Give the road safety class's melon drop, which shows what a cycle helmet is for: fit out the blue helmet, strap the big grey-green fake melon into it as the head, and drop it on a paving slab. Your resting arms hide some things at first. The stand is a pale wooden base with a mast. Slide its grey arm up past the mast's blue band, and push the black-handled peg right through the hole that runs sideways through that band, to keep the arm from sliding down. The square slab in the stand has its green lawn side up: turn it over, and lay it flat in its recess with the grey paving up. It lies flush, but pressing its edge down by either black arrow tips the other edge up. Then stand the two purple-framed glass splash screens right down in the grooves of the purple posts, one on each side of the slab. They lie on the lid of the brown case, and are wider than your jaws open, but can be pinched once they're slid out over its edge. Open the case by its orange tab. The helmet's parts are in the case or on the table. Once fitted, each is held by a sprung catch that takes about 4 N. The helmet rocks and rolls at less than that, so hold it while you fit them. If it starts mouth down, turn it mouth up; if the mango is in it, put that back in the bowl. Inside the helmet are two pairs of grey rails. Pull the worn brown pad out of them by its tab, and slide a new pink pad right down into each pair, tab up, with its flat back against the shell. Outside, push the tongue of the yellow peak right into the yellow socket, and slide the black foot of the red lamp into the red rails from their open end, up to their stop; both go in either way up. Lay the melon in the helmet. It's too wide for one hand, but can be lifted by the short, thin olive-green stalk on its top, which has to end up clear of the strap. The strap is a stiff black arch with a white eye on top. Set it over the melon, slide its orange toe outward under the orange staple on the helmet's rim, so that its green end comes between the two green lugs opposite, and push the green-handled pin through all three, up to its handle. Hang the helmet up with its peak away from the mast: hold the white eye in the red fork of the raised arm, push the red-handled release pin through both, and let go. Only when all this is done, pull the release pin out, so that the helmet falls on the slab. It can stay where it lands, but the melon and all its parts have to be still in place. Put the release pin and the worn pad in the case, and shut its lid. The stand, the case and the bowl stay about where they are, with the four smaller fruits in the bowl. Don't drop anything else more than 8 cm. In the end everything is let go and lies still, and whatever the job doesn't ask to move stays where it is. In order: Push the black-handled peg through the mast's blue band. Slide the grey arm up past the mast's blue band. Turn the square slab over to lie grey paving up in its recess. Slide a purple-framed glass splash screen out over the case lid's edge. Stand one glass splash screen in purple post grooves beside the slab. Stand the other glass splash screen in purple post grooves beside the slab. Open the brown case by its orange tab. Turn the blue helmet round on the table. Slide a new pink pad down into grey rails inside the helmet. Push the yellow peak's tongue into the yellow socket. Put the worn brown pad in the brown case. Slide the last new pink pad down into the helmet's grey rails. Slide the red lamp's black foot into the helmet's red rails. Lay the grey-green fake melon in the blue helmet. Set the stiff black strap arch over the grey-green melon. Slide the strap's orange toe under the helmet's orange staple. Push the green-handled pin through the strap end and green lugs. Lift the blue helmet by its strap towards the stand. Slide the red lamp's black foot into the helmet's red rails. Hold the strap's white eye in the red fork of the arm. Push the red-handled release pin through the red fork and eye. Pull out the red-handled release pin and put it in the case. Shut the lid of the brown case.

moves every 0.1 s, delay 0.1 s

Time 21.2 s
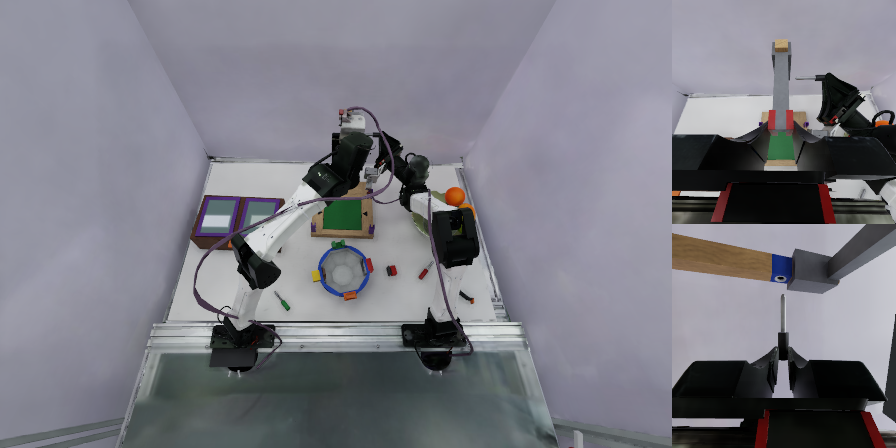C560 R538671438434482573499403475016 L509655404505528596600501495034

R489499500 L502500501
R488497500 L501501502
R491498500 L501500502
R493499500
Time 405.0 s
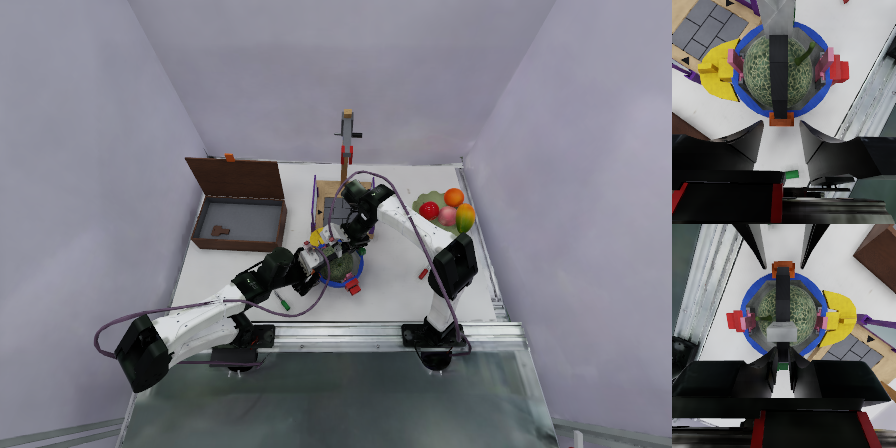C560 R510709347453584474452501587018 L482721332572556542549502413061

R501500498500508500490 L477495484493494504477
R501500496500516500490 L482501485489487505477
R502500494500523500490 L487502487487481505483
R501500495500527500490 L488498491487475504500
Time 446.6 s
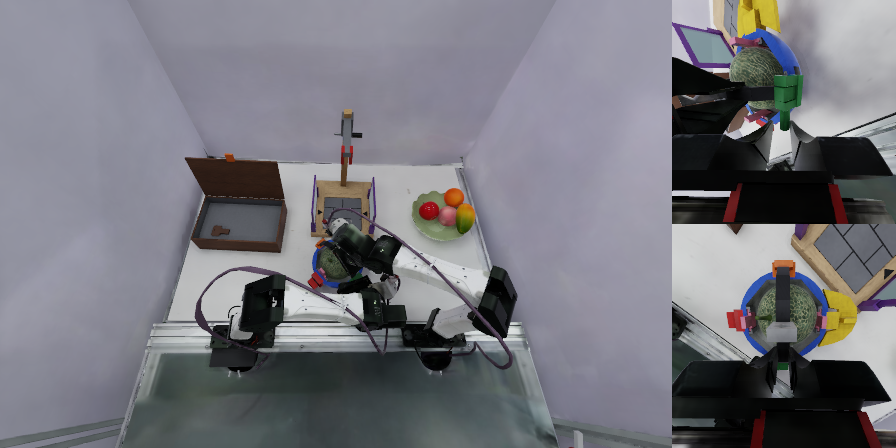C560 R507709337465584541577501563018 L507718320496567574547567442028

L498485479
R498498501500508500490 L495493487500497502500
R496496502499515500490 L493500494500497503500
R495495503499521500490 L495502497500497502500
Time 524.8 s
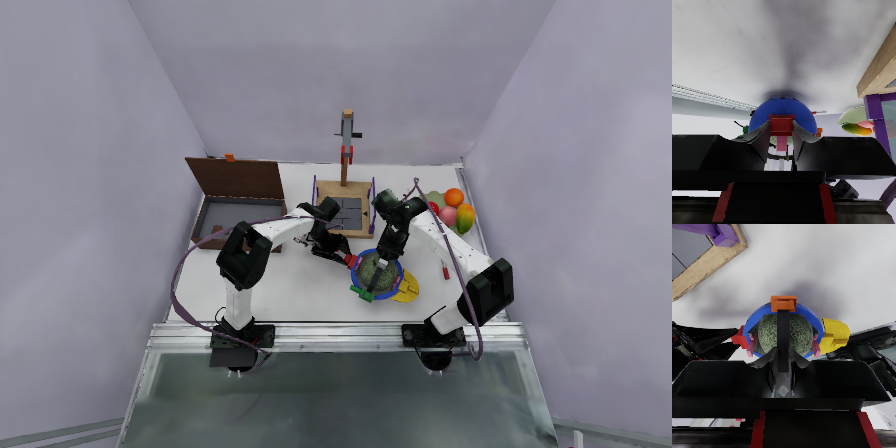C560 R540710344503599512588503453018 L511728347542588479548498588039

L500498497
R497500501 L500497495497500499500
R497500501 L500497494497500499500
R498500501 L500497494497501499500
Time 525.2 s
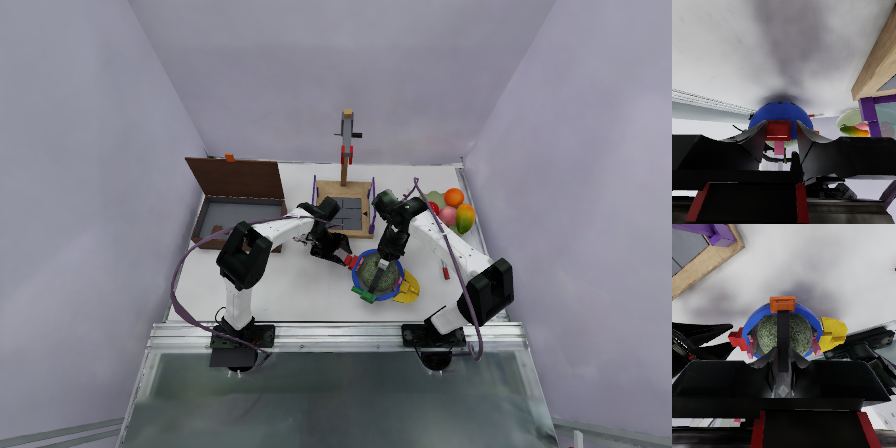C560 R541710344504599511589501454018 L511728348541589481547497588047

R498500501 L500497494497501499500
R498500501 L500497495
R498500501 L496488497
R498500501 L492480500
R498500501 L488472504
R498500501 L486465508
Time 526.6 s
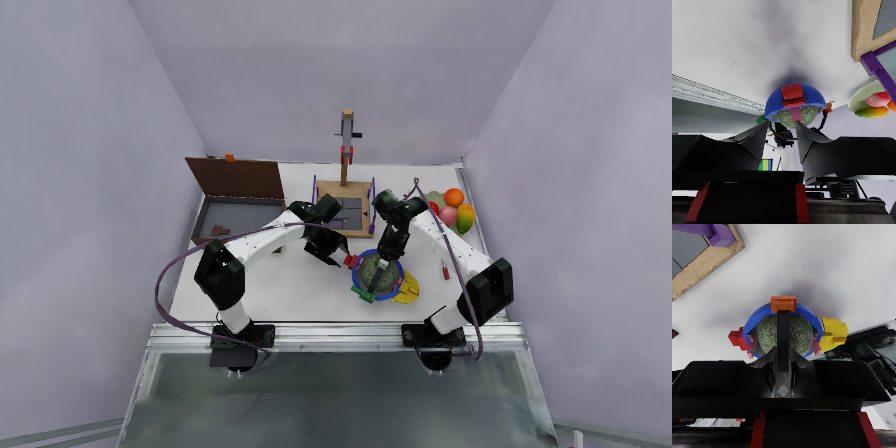C560 R540710344504599511588502453018 L506711340534594497560481577047

L490489492531513512500
L493488494531513511500
L495490496532513511500
L496491498532512511500
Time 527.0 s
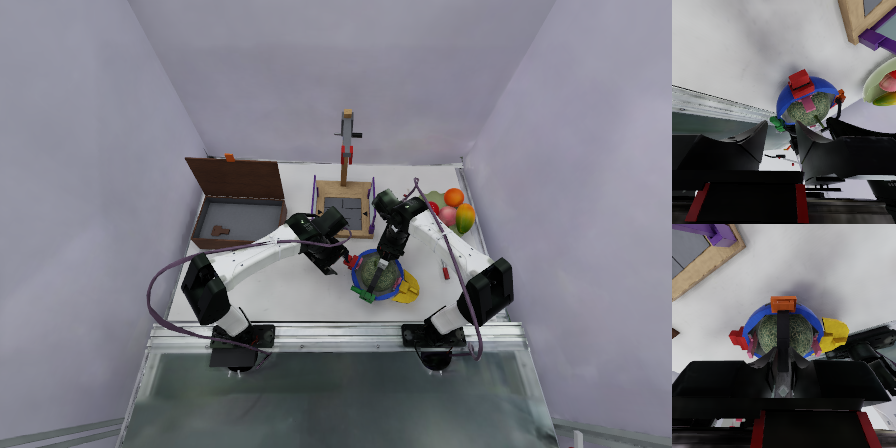C560 R540710344503599511588502453018 L504708332526595517574469560047

L498491500533512511500
L500490502533512510500
L502489503534511509500
L504489505534511509500
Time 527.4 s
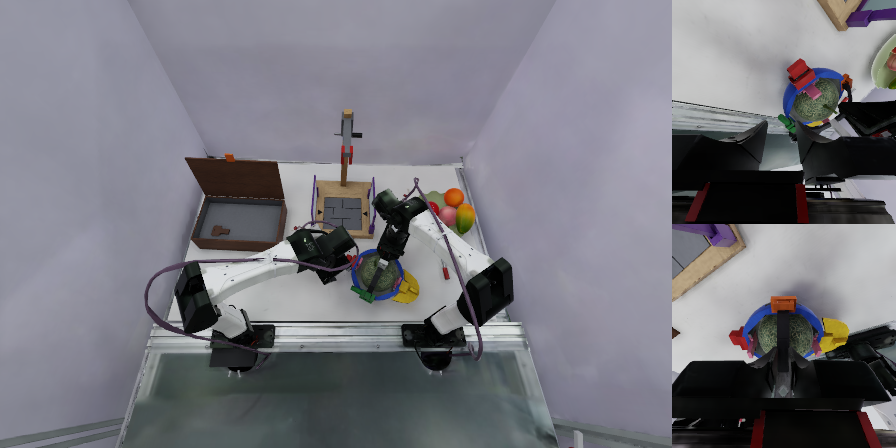C560 R540710344503599511588502453018 L505706327522592533583464543047

L506489505534510509500
L508489506534510508500
L510489507535510508500
L511488507535510508500
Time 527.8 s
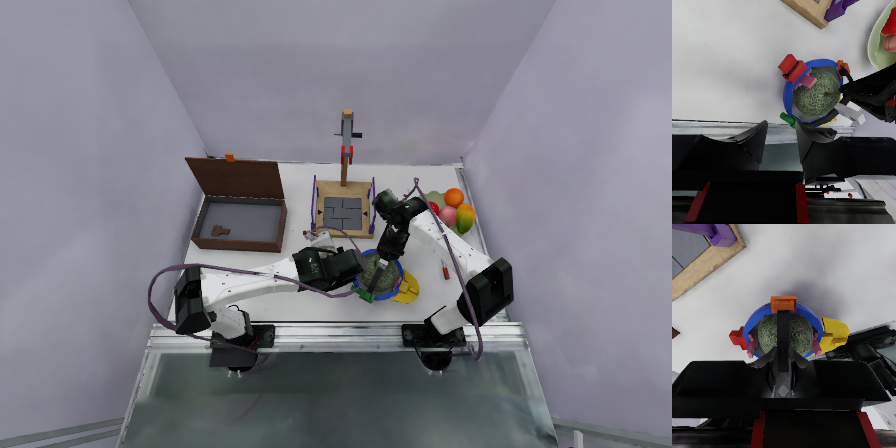C560 R540710344503599511588502453018 L507706323522583551591463522047

L513487507535510507500
L515487507535510507500
L516490507535510507500
L518491507535509508500
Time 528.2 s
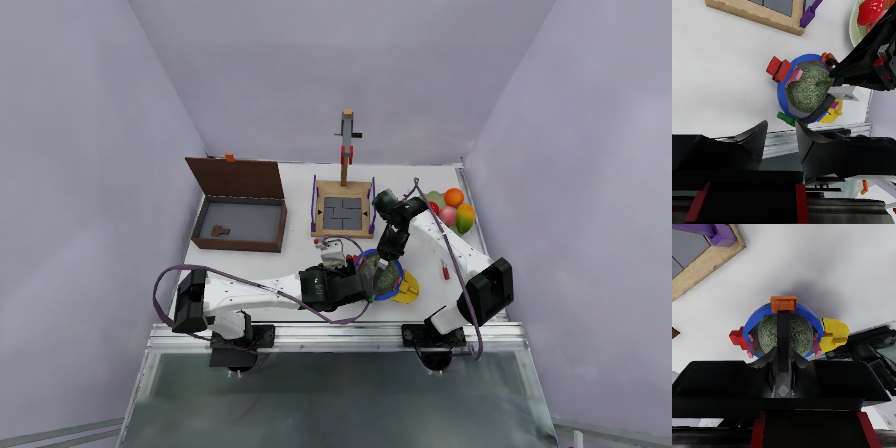C560 R540710344503599511588502453018 L510705320526570567594466499047

L520492506535509508500
L521492505535509508500
L521491503535509507500
L521489503535509506500
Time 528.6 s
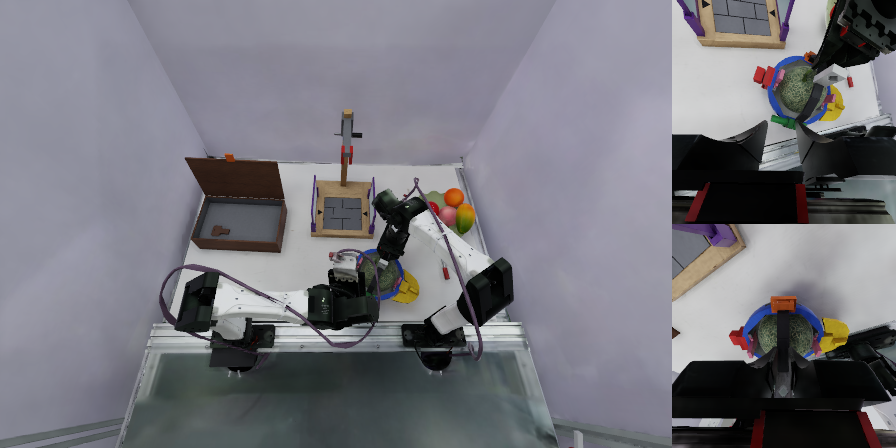C560 R540710344503599511588502453018 L515706318532554578595476478047

L516487505528505503500
L515486505526503502500
L513484504524502502500
L512487502523502502500
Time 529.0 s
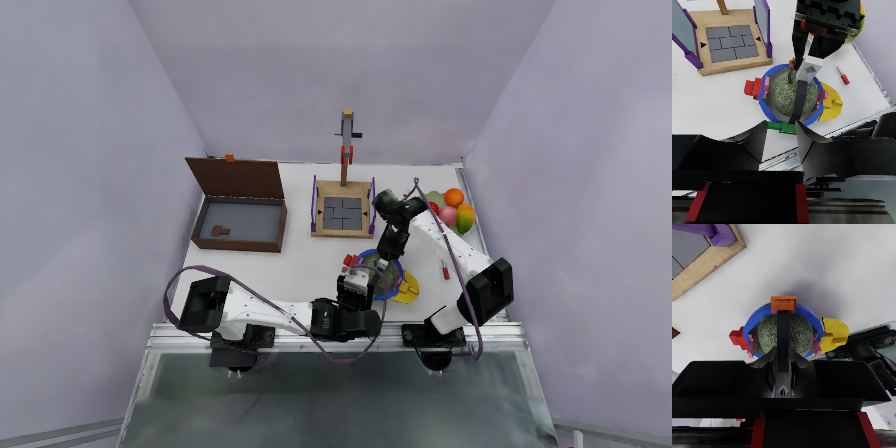C560 R540710344503599511588502453018 L521706318540536584592488462047

L508490502518501502500
L507489502517500501500
L506488502516500500500
L506491500517500501500
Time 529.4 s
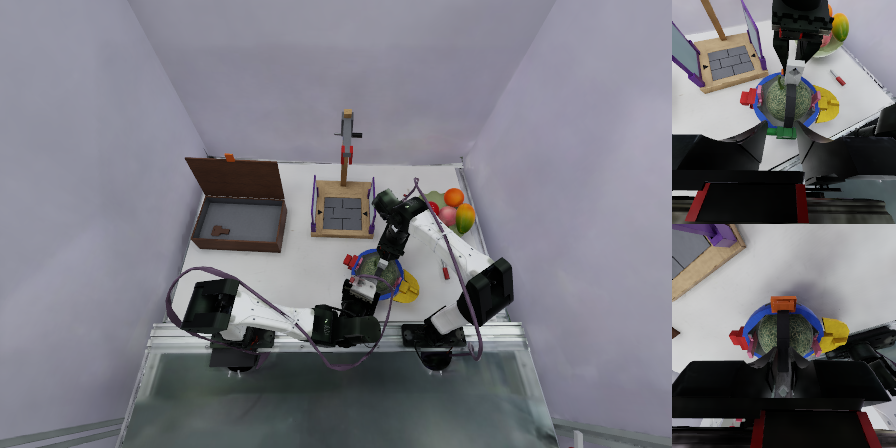C560 R540710344503599511588502453018 L524706317544528585589496455047

L506492499517501502500
L505491499515500501500
L502490501511498499500
L500489502507496498500
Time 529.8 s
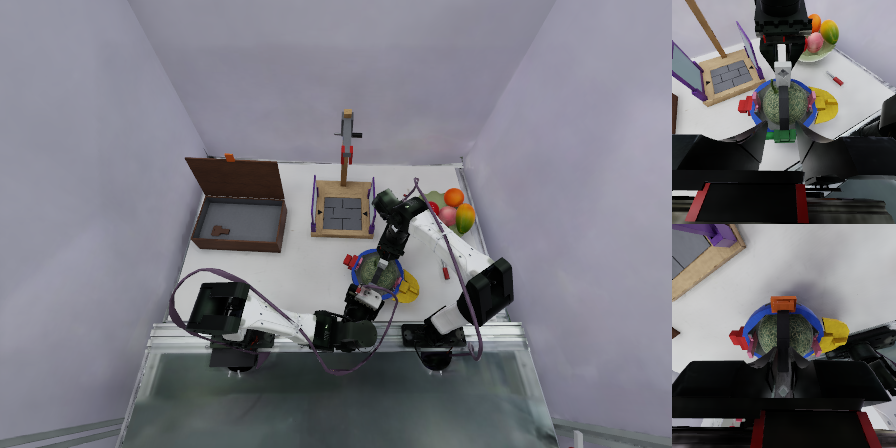C560 R540710344503599511588502453018 L526706316548519586587505450047

L497491502505495497500
L496495502504495498500
L496496502503496498500
L496497501503496499500
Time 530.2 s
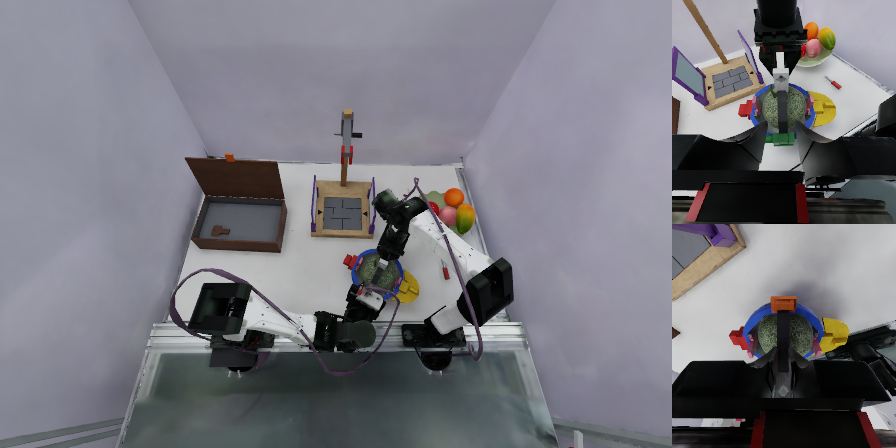C560 R540710344503599511588502453018 L527704316548516586587505450047

L496498501503496499500
L496500501502497499500
L497501501
hold
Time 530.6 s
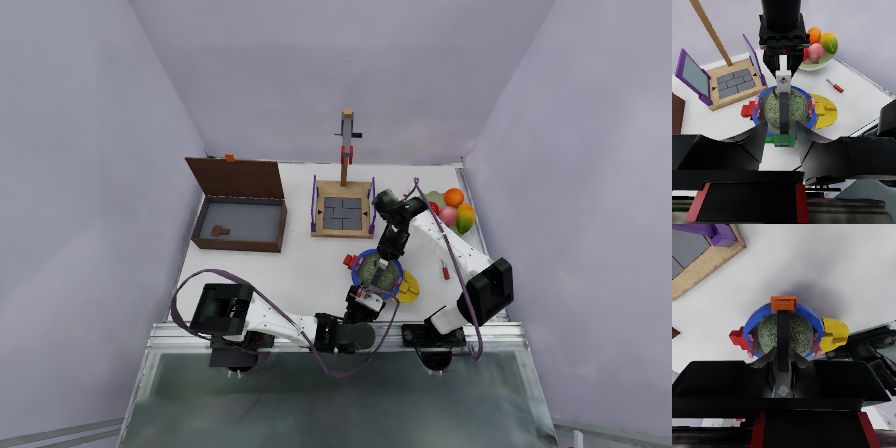C560 R540710344503599511588502453018 L526704317546513588588506453047

hold
hold
hold
hold
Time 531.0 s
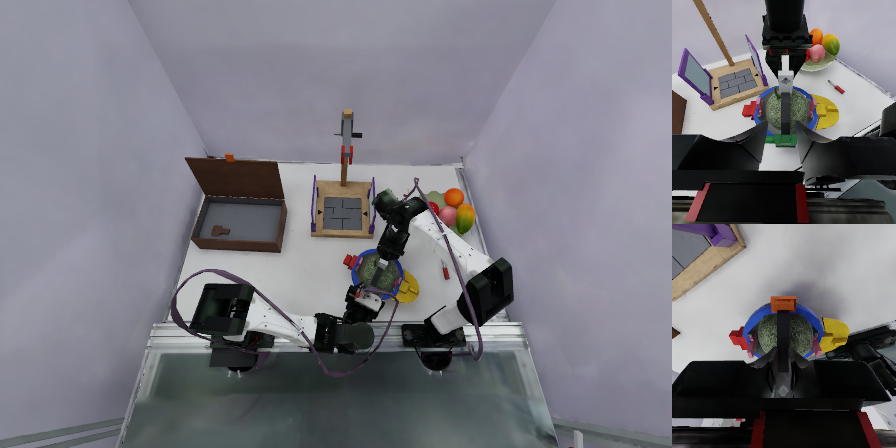C560 R540710344503599511588502453018 L526704317545513588589505454047

L507502505500501502500
L512505511
L516506517500501503500
L520503519
L519495516
L519491513499502496500
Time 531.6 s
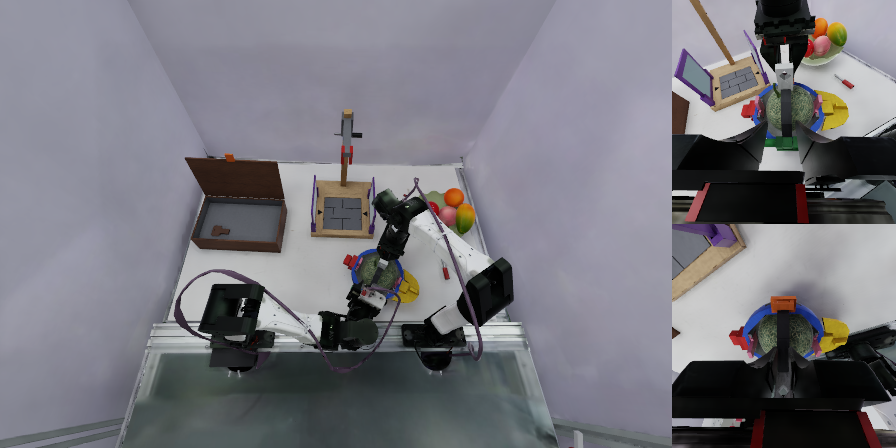C560 R540710344503599511588502453018 L527709320544515589588512455047

L518491512499503496500
L517492513499503496500
L514492511499502496500
L514491510499502496500
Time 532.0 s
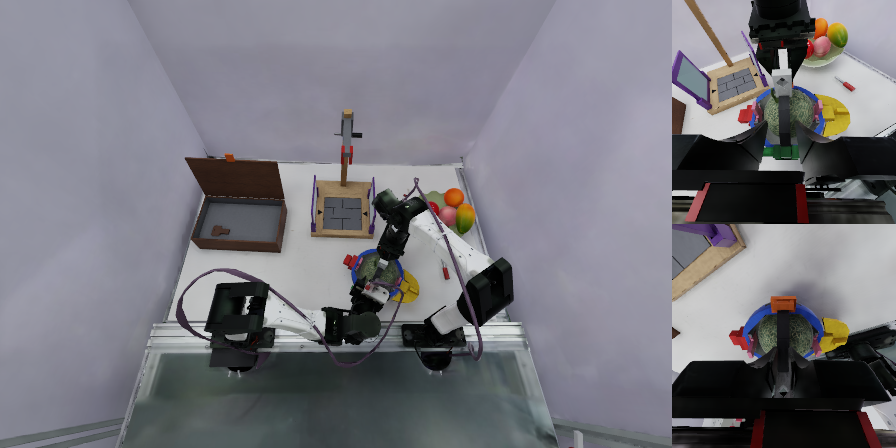C560 R540710344503599511588502453018 L529709324544515589588512454047

L515490509499502496500
L515491510499502496500
L515492512499502496500
L514492511499502496500
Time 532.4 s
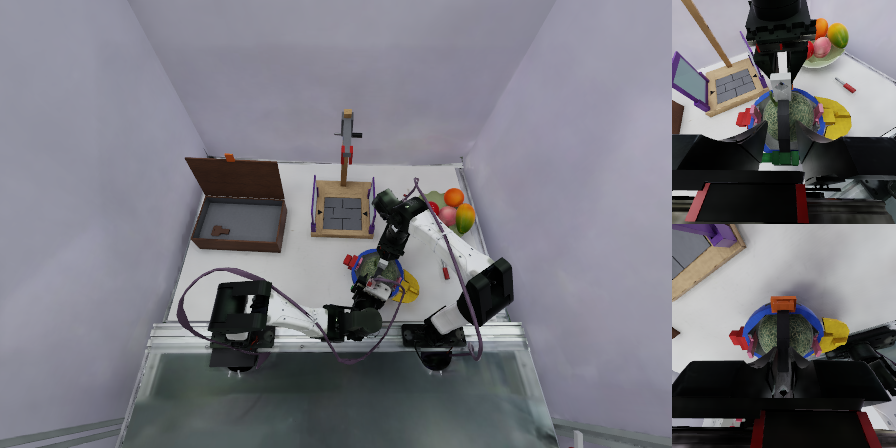C560 R540710344503599511588502453018 L531709325544515588588511454047

L513491508499502496500
L512489505499502496500
L511489504499502496500
L510489503499502496500
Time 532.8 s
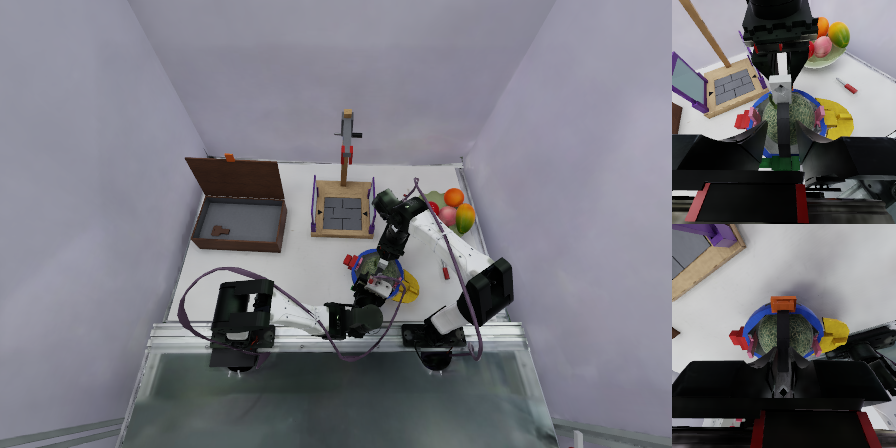C560 R540710344503599511588502453018 L532710327544516588588511454047

L510490503499502496500
L508491503500501496500
L505495502
L502498501
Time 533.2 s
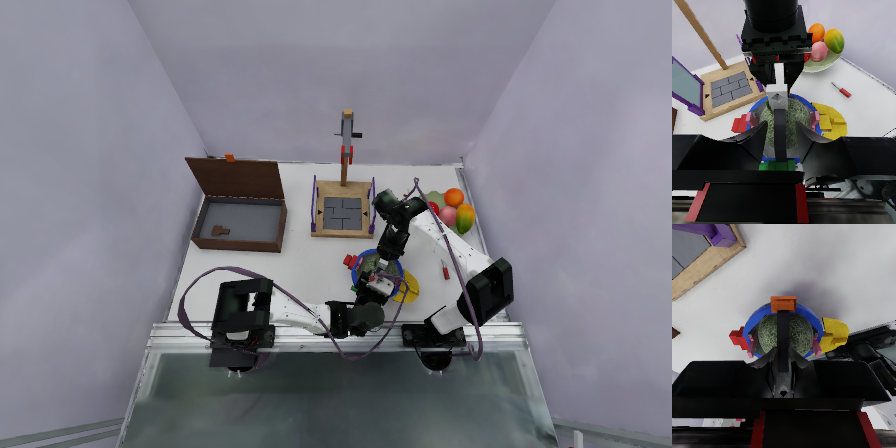C560 R540710344503599511588502453018 L534708327546515588588508453047

hold
hold
L500500500500500500460
L500500501500500500460
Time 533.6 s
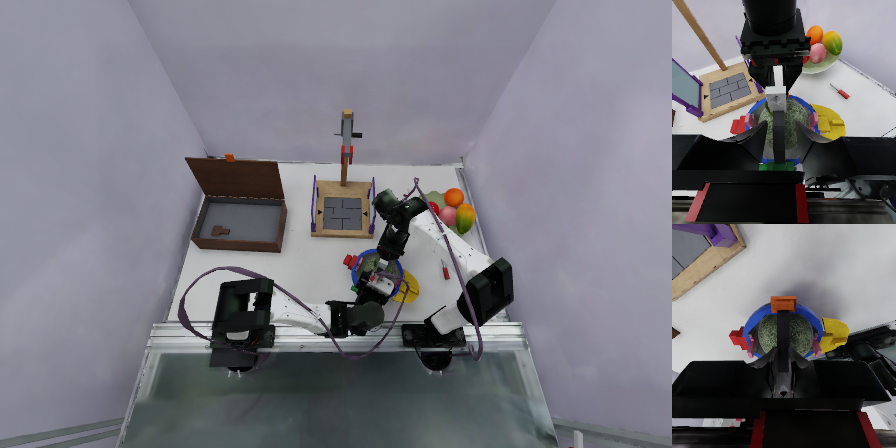C560 R540710344503599511588502453018 L534707328546514588588508452038

L500500500500500500463
L501500499499501500483
L501500499499501500483
L501500499499501500483
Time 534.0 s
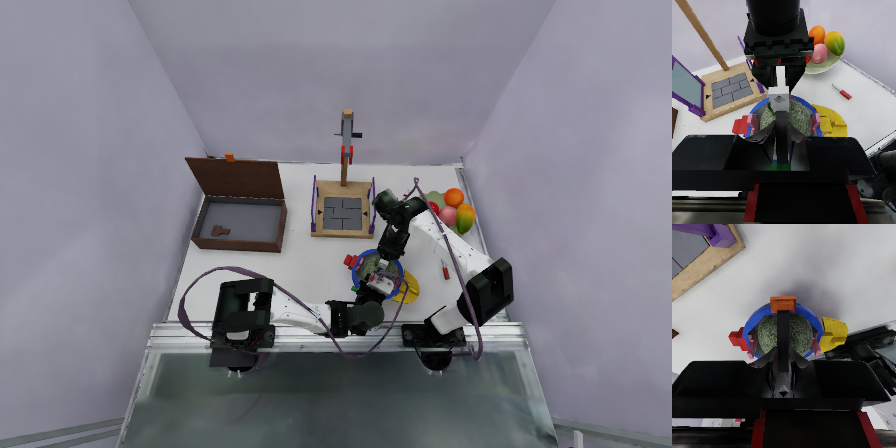C560 R540710344504599511588502453018 L534707328545514588588508454018

hold
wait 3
R499500500501501501522
R499500500501501501522
R499500500501501501520
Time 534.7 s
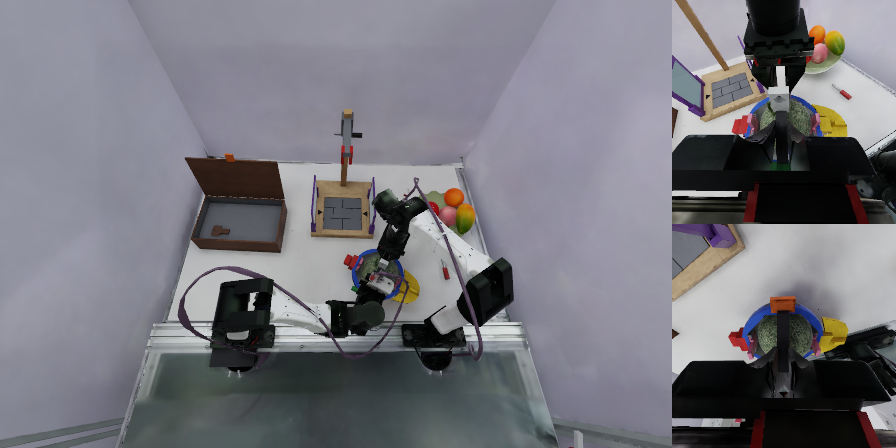C560 R540710344504599512588502453027 L534707328545514588588508453018

hold
R501500497
R502500496
R502500496
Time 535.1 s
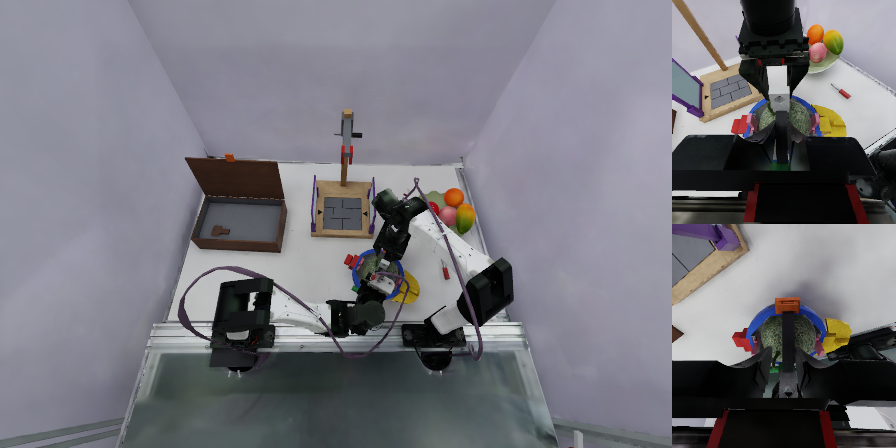C560 R540710345503599513588504452039 L534707328546515588588509453018

R502500497
R502501497
R502502497
R503502497
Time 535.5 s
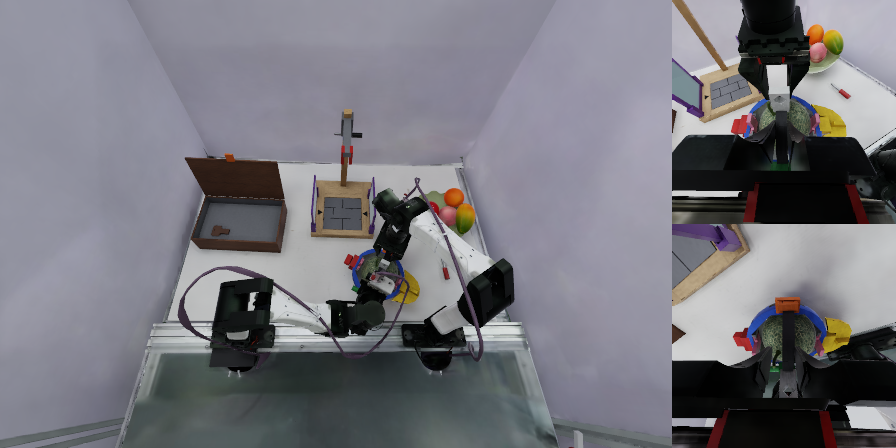C560 R540709345503599513588504452039 L534707328546515588588509453018

R502492496
R501480495
R500470494
R498461496
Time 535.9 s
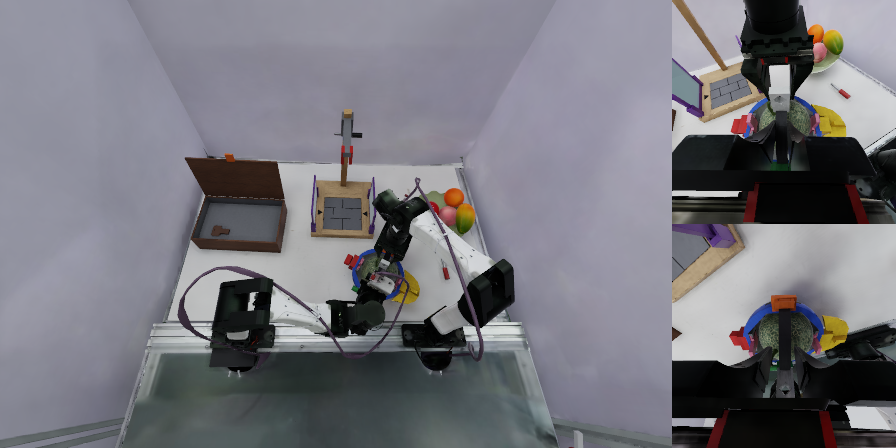C560 R540708343504599512588503452039 L534707328546515588588508453018

R513469497502496500500
R530480496504492499500
R543490496505489498500
R550496496506487497500
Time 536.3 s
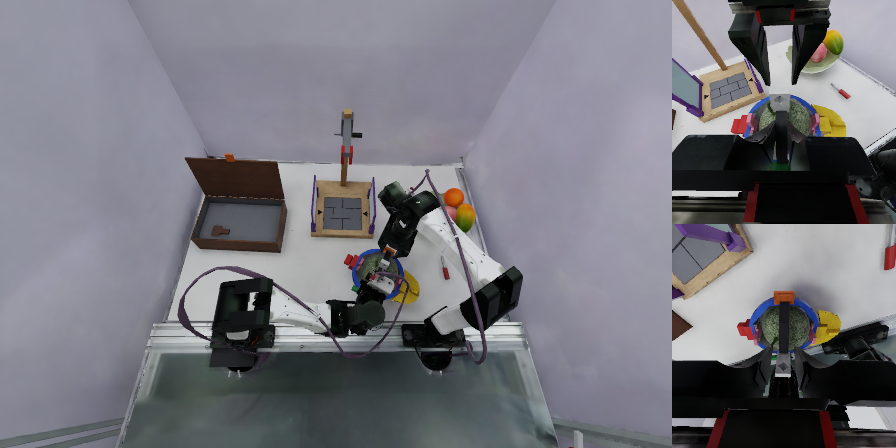C560 R546699343502599517588506453039 L534707328546515588588508453018

R549499496507484496500
R546502499508482496500
R545505501509481495500
R544507502510481495500
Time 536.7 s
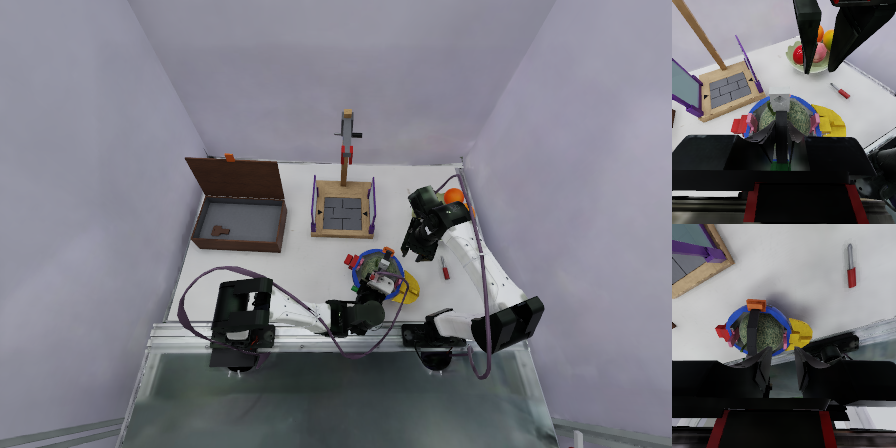C560 R560699340503598522591506460039 L534707328546515587588508452018

R540508503510481495500
R536516508508481496500
R533523513507482498500
R530529516506482499500
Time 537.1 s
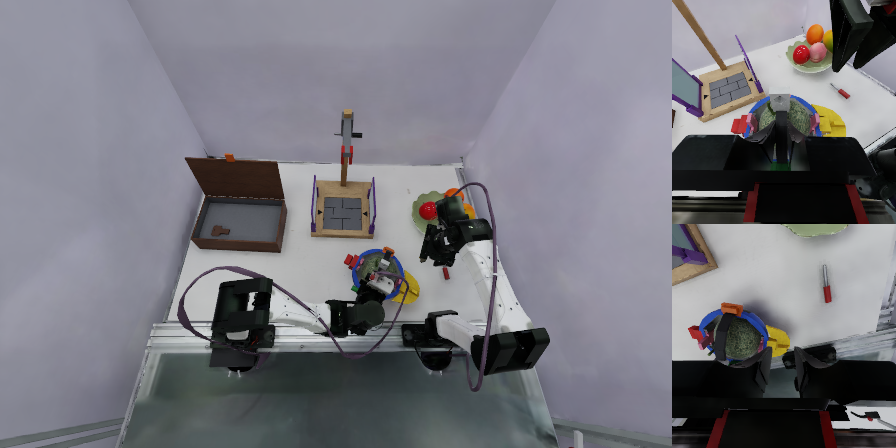C560 R573702337504596529595505470039 L534707328546515587588508452018

R530531517507483499500
R529529517510482499500
R530527517512483499500
R531527515513483498500
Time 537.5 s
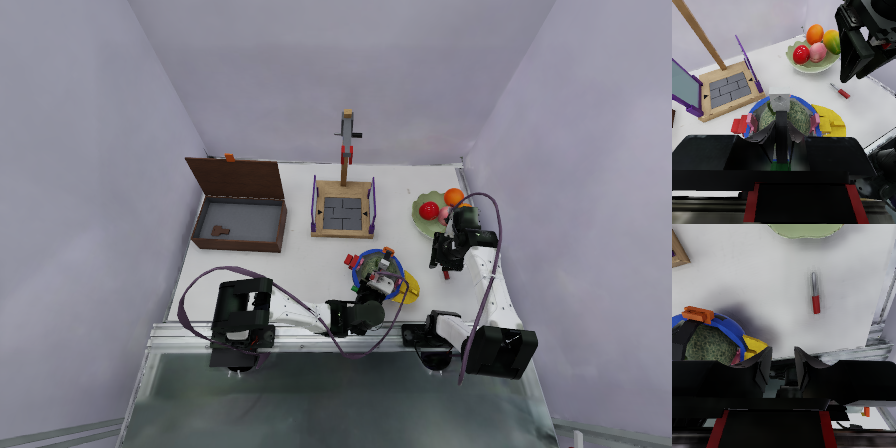C560 R583713336502596530597505477039 L534707328546515587588508452018

R532527514513483497500
R530526513513483497500
R522517514512485497500
R519513514512485496500
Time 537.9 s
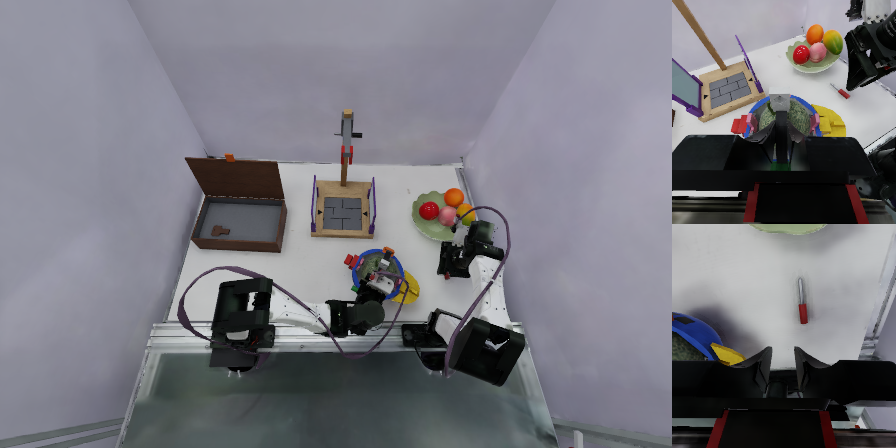C560 R592723335500594535599506485039 L534707328546515587588508452018

R517510513512486495500
R517510510511489495500
R515509508510490496500
R513506510509491496500
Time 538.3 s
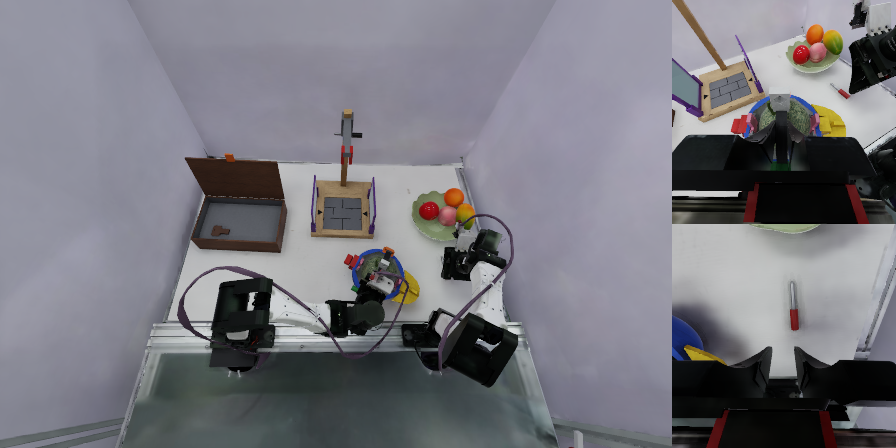C560 R597728334500591541600504493039 L534707328546515587588508452018

R511505510508491497500
R510504510507492497500
R509504509507493497500
R509505508506493498500
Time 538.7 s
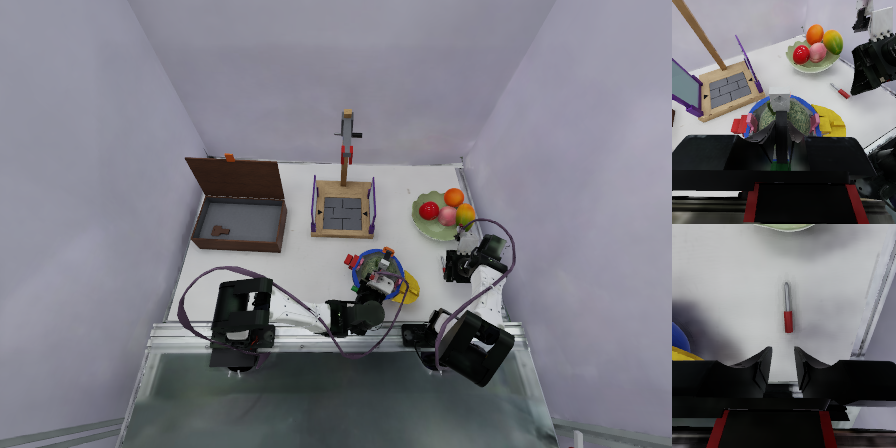C560 R599730334500590544600502496039 L534707328546515587588508452018

R508505507506494498500
R507502508506494498500
R505501509505495499500
R503499509504495499500
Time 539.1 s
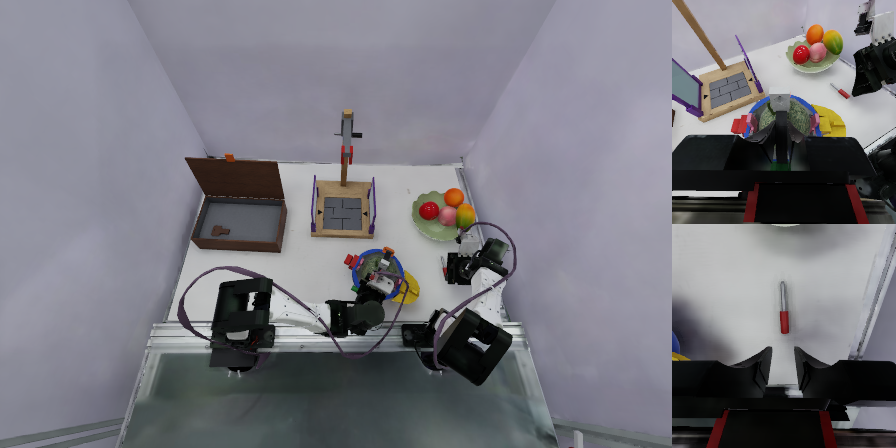C560 R601731334500589546600501498039 L534707328546515587588508452018

R503499509504496499500
R502499508504496499500
R502499508504496499500
R502499507503497500500
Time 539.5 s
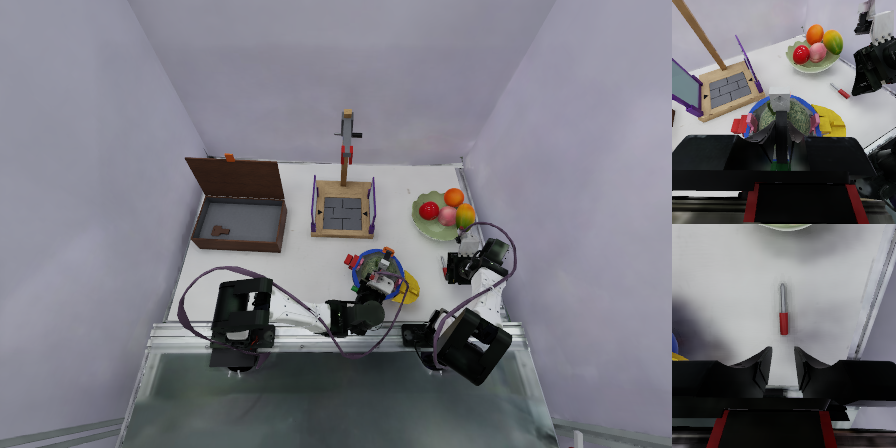C560 R601731334500588547600500500039 L534707328546515587588508452018

R501500505
R500501502
hold
hold
